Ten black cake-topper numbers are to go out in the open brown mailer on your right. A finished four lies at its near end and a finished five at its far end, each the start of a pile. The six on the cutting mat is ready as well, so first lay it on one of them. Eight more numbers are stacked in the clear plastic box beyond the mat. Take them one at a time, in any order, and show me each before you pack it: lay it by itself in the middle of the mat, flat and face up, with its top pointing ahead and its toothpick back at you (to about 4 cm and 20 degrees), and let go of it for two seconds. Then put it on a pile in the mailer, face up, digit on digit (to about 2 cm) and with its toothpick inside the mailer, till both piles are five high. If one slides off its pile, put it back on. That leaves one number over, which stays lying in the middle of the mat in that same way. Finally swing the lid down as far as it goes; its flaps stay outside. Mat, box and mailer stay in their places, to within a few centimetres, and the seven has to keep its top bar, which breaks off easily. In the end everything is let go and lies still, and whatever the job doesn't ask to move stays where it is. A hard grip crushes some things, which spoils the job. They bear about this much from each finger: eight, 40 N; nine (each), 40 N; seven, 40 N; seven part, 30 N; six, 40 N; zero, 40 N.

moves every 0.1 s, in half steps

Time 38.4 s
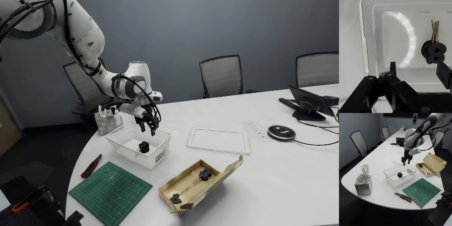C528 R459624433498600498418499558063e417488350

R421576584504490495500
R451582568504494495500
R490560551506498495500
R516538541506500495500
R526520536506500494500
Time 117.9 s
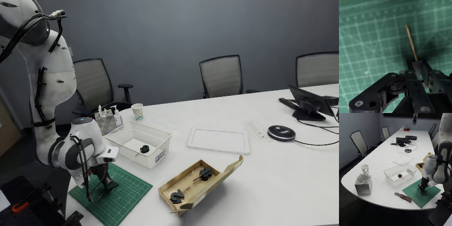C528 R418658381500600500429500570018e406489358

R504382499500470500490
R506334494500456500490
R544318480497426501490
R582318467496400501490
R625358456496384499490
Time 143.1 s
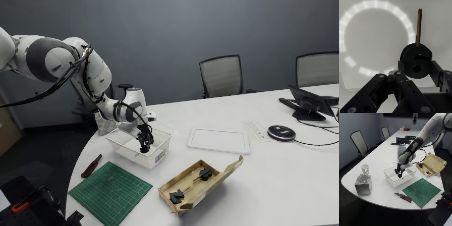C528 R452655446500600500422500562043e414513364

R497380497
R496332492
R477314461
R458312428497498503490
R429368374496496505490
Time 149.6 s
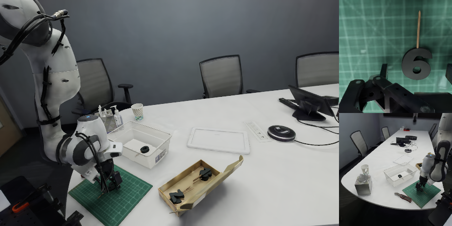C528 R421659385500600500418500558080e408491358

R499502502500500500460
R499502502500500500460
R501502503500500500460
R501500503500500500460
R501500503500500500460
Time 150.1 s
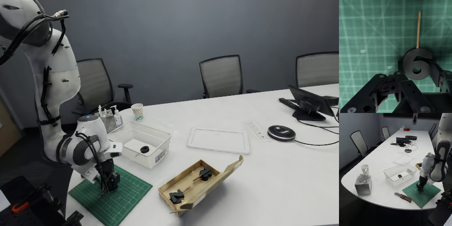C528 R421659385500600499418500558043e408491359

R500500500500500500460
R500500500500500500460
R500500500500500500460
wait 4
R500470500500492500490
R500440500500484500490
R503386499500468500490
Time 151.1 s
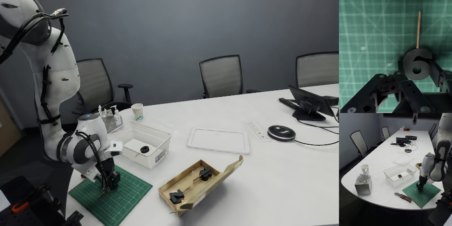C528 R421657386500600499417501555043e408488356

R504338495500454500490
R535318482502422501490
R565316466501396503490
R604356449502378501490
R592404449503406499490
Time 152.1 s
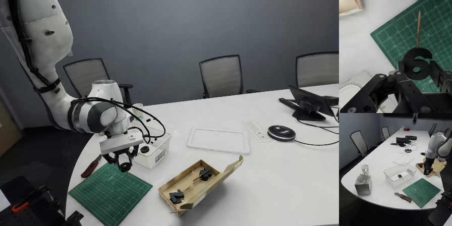C528 R445626380499600499409499458042e417467324

R572488491503430499490
R596496489503410499490
R573502494504430499490
R597508491504412501490
R575508495504430501490
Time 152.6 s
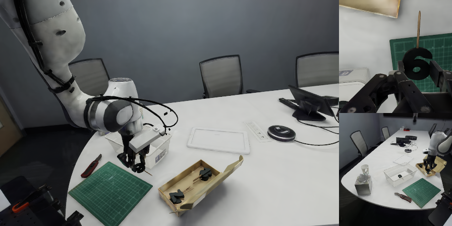C528 R460626376500600498438498421042e424470317

R604518491504408501490
R624526487504392499490
R606524492504410499490
R625538490506400502490
R633546490506388502490
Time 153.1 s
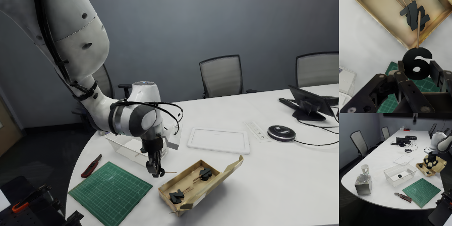C528 R478629372500600497492497400042e434478310

R611538495506408502490
R595560491506420500490
R576582486506428500490
R543596484506446500490
R519604481506466500490
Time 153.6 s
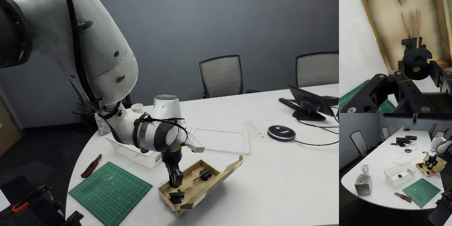C528 R492642367499600497536498407042e444491306

R503586484506480500490
R499564491508488496490
R503538499508490496490
R508522502506492494490
R513508506506494494490
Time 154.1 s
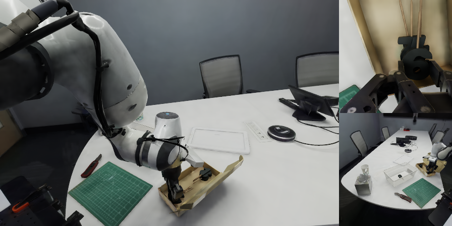C528 R489653364497600497540499408042e447499305

R514502509506494494490
R514500509506494494490
R512500508506494494490
R510500507506494494490
R510500507506496494490
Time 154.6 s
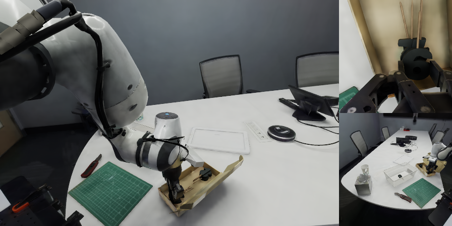C528 R490653364498600498541499409042e447500306

R506500506506496495490
R503500503
hold
hold
hold
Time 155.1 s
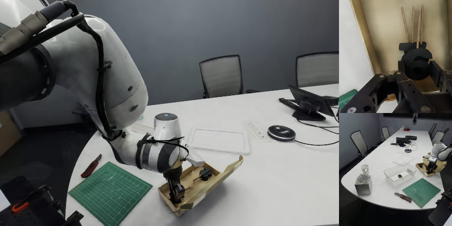C528 R491653365500600500542500409042e447500306

hold
hold
R496498499
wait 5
R501498498500500500516
R501498498500500500516
R501498498500500500516
R501498498500500500510
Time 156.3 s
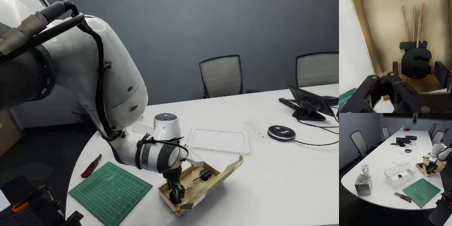C528 R491653365500600500543500410058e447500306

hold
hold
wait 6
R497466501
R497436501
R486392525499528502500
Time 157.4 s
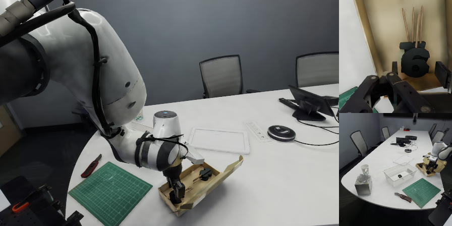C528 R492649366501600502542501409059e446497306

R471360543497556501500
R450370572495594503500
R433390592492622504500
R422418607492638504500
R421438615492646504500
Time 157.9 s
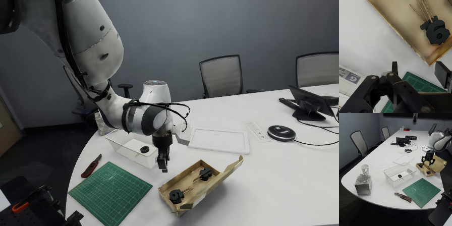C528 R483629383500600503479503402059e436483313

R426452619492648504505
R430462620492650504505
R434472628493652502500
R439482632493648502500
R458490598493610502500
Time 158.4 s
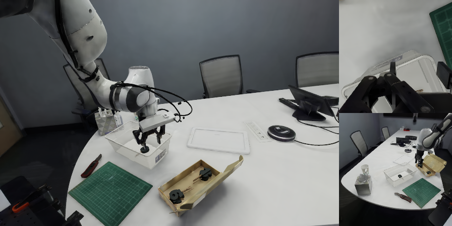C528 R468622407500600503410501457063e426479330

R455500607495610503500
R453508615495620503500
R466514594495594503500
R451538613494594505500
R445562627494602505500
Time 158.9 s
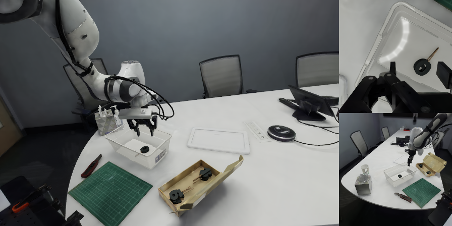C528 R459621425501600503402501520063e418482343

R447602628494592505500
R448636624494572505500
R463638595492544504500
R481630567493526502500
R497592543495514503500
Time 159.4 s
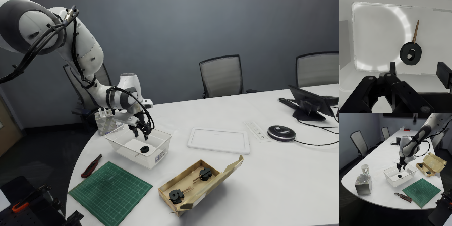C528 R450638442501600502414500552063e415496357

R504558527496510501500
R505532518496508501500
R500520515496506501500
R494518511495504503500
R491520508495504503500
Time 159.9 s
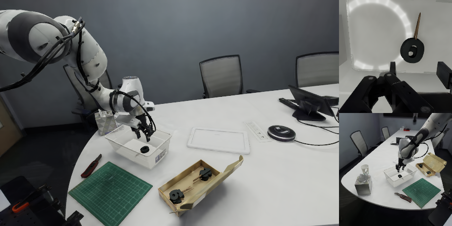C528 R451641444501600502416500553063e415502359

R491522503495504503500
R495518503
R497510501
hold
R503498499
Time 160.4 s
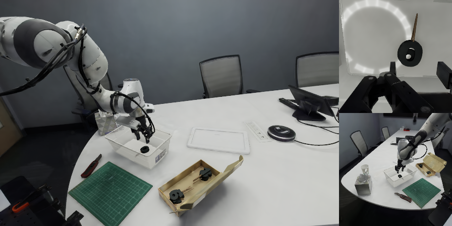C528 R450644445500600500416500555063e415505361

R503496499
R501496498
R499496497
R497498497
R497498497
R497498497
R497498497
R497498497
R497514497500508500500
R497532497500516500500
R495552496500526500500
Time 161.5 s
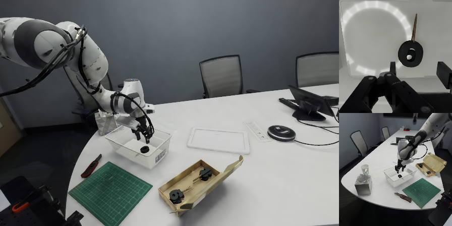C528 R450646444499600499419500559063e415505361

R496568501501530498500
R499568508503522499500
R505562516503514497500
R508548519505506497500
R512536521506504495500
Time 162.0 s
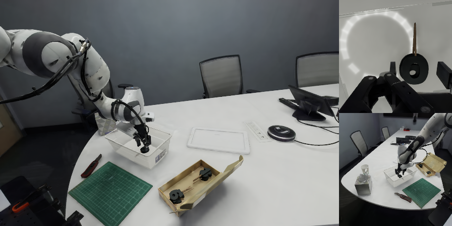C528 R448655442498600497426500567063e414511364

R511522518506502495500
R511516518506502495500
R509510518506502495500
R508510515505502497500
R508510515
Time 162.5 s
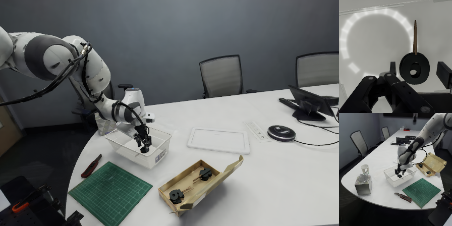C528 R449656443499600498426500568063e414513364

R506510513
R507510511
R504508508
R503506505
hold
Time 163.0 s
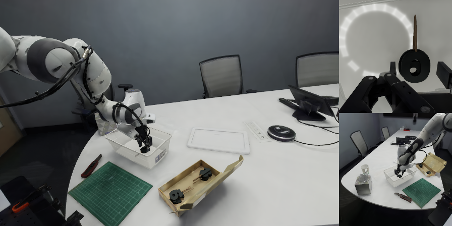C528 R450658445500600500427500568063e414515364

hold
hold
hold
hold
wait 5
R499498497500500500460
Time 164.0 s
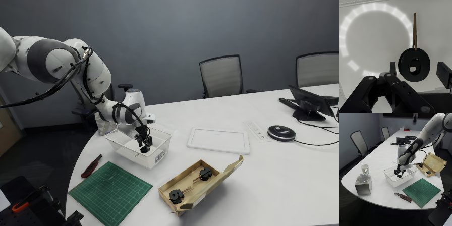C528 R450658445500600500427500568062e414515364

R499498497500500500460
R499498497500500500460
R499498497500500500460
R499498497500500500460
R499498497500500500460
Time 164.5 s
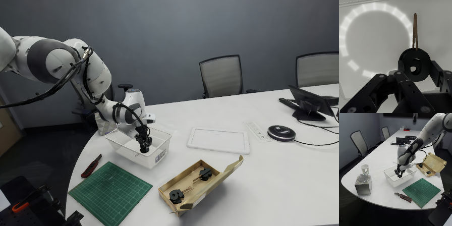C528 R450658445500600500427500568042e414514364

R499498497500500500460
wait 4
R499466497
R499434497
R499378497
R497336495
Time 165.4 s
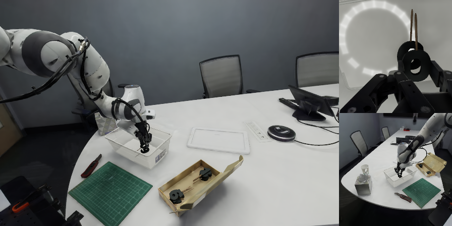C528 R451649446501600502427499568042e413508363

R481316467496498501490
R466312437495496503490
R436366385494492505490
R414420342494488505490
R402466313494486505490
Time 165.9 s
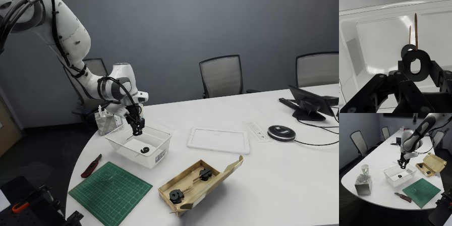C528 R445624434501600500426501567042e408483353

R400490306499484504490
R404496308501482503490
R408492313502480501490
R416512328503480499490
R424536343503482499490
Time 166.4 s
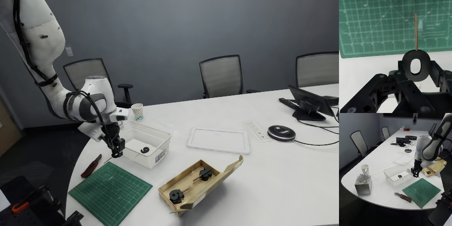C528 R428629399499600499422500562042e404471343

R442584381503484499490
R457624417503488499490
R476638463503490499490
R489644494501492498490
R499618516501492498490
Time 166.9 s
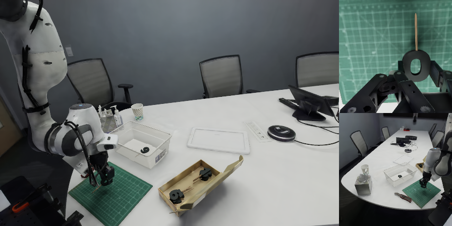C528 R419647380499600499420500560042e406479351

R507592530503494499490
R511562537503494499490
R512542535
R512526535
R509518532
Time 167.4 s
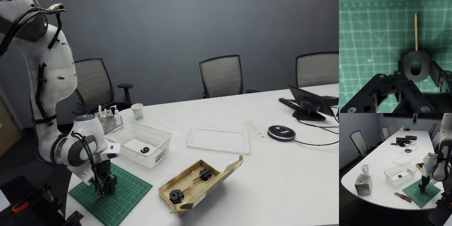C528 R420656381499600499420500559042e408488357

R507514532
R505514529
R504514527
R504514527
R503512522
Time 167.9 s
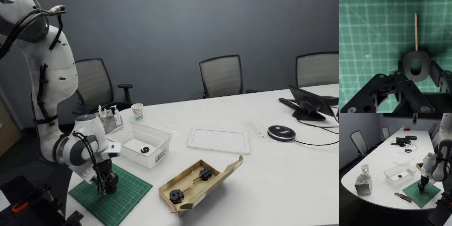C528 R420657383500600500419500559042e408489357

R501510515
R499506508
R497502501
hold
R496498499
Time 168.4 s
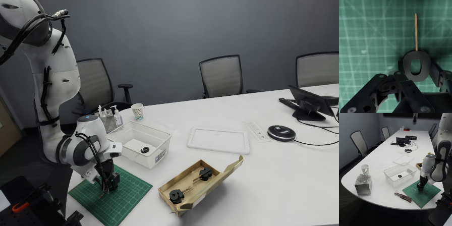C528 R421658385500600500418500557042e408491358

R498496499
R499496497
R499496497
R499496497
R499496497
R499496497
R499496497
R498496499500500500540
R498496499500500500540
R498496499500500500540
R501496498500500500538
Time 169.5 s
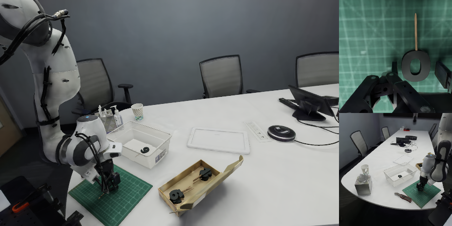C528 R420658385500600500418500557063e408491358

R501496498500500500530
R499496497500500500521
R499498497500500500511
hold
hold
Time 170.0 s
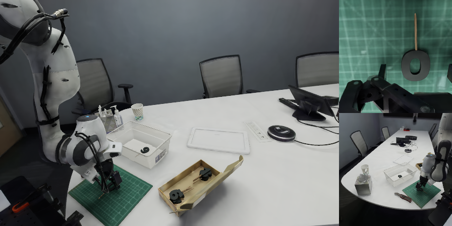C528 R420658385500600500418500557088e408490358

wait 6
R502502501
R502506501
R502506501
R502506501
R502506501
R502506501
R502506501
R502506501
R502506501
R502506501
R502506501
R502504501
R501504503
R503502503
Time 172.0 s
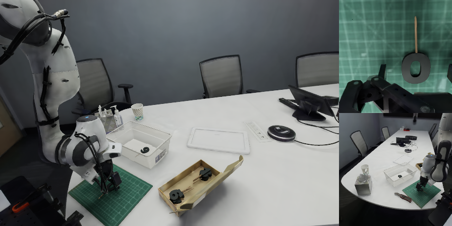C528 R420658384500600499418500557088e408491358

R503502505
R503502505
R503500503
hold
hold
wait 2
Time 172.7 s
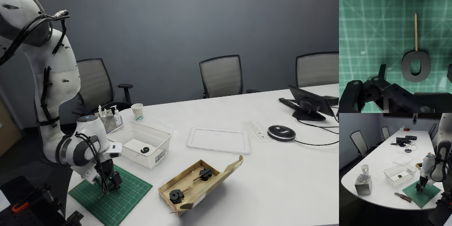C528 R420659385500600500418500557088e408491358

R500500500500500500460
R500500500500500500460
R498500499500500500460
R498500499500500500460
R498500499500500500460
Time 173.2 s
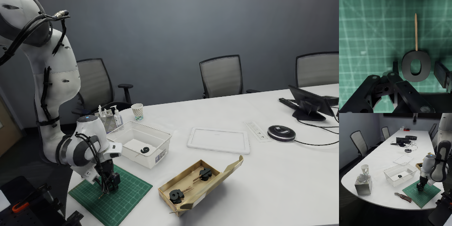C528 R421659385500600500418500557052e408491358

R500500500500500500460
R500500500500500500460
R500500500500500500460
R500500500500500500460
R498500499500500500460
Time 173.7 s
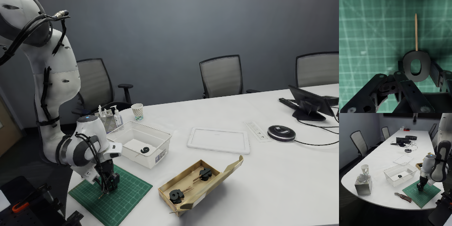C528 R421659385500600500418500558042e408490358

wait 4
R498472499500494500490
R498442499500486500490
R501390498500472500490
R502342494498460499490
R531322481496430501490
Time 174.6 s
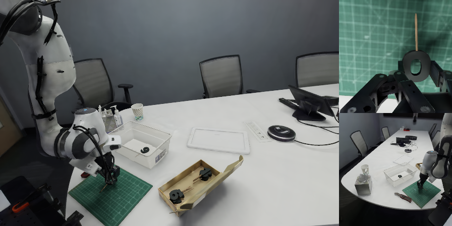C528 R421649387500600502411500545042e408483352

R562316469496404501490
R605352454496384499490
R629392445497378497490
R602436449497406497490
R599464460496402499490
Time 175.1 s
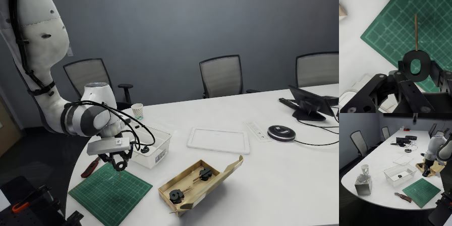C528 R439628382499600502402500481042e415467327

R563480480494426498490
R586482486497414497490
R569488493497434497490
R599496485496414499490
R619504481496398499490
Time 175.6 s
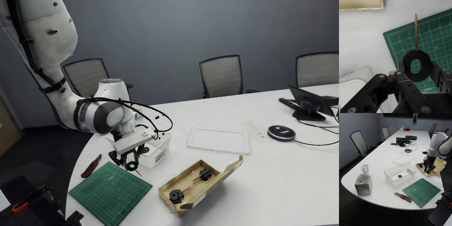C528 R453625378500600501423500436042e421468319

R605506485496414499490
R628518482498404499490
R636528482498392499490
R611524489498412499490
R628534486498406499490
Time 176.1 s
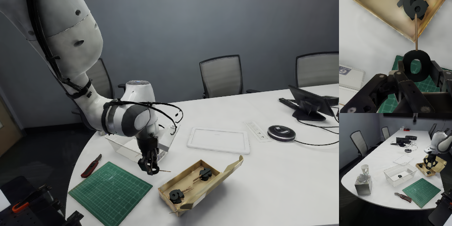C528 R474628374500600501474501403042e432476311

R641542484498392499490
R635562478498392499490
R622582472500402500490
R574598471500434500490
R536604474500460500490
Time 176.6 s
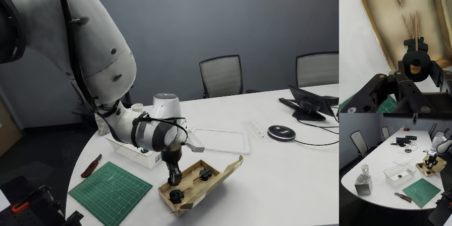C528 R492640368499600501531501405042e443490305

R509586478498480499490
R501562484499490497490
R507536490499494496490
R513520492498496493490
R518508495498496493490
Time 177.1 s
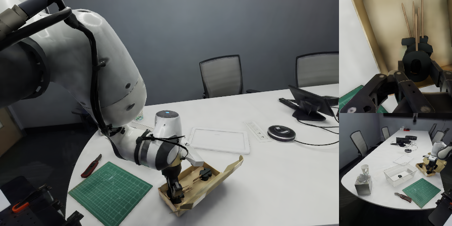C528 R489651365497600501536502407042e447499304

R518502495498498493490
R520500498498498493490
R518500495498498493490
R518500495498498493490
R518500495498500493490
R516498497
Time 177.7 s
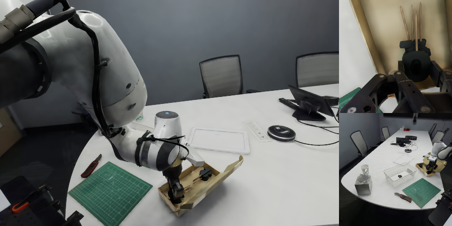C528 R491651365499600500538501407042e447499305

R509498499
R504498501
hold
hold
hold
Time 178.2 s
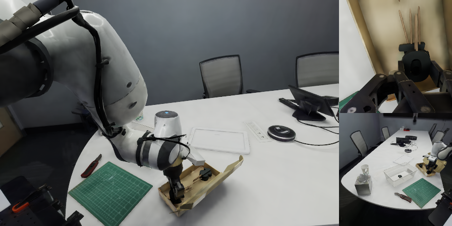C528 R492651365500600500537500407042e447499306

hold
hold
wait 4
R499498497500498500516
R499498497500498500516
R499498497500500500516
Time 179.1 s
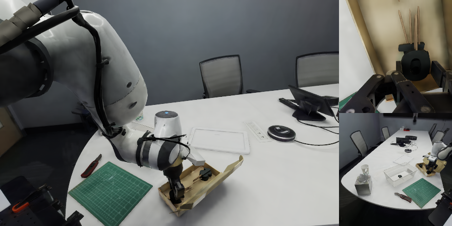C528 R492651365500600500537500407053e447499306

R499498497500500500510
hold
hold
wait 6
R497468501
R497438501
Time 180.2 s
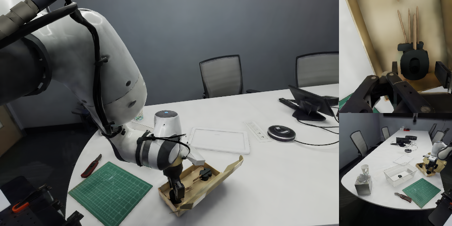C528 R492650365501600500537500407059e446497306

R485398529501532503500
R467368552501562503500
R445376581499598504500
R429396599494620505500
R418422612494634506500
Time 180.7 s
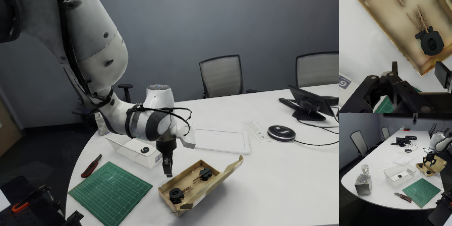C528 R487631379502600503488503401059e438484311

R416440618494640506500
R422454620494644505505
R426464621494646505505
R428476628494646505500
R432484636496644505500
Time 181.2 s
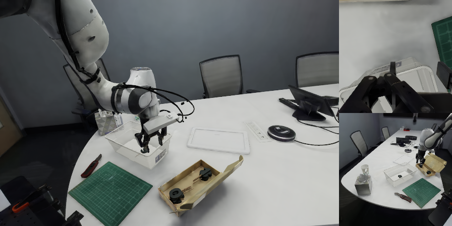C528 R471623404501600502413502450063e427479328

R453494601496604505500
R451504608494604505500
R448514616494614505500
R461520595494590505500
R448548611496588505500
